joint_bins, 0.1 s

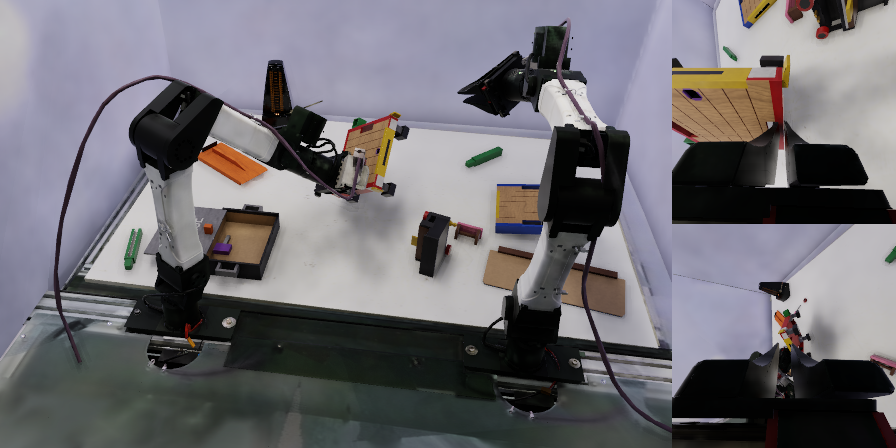R joints 1 79 75 -20 -32 51, 393 -184 308, 75 55 -36, -2 -53 -85, 18. L joints -32 93 50 4 32 68, 332 30 96, 29 -79 -55, -79 12 -60, 6. Camera -714 -79 863, 77 11 -63, 14 -99 0

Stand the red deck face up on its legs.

127 126 128 125 130 125 51 126 129 134 119 123 127 0
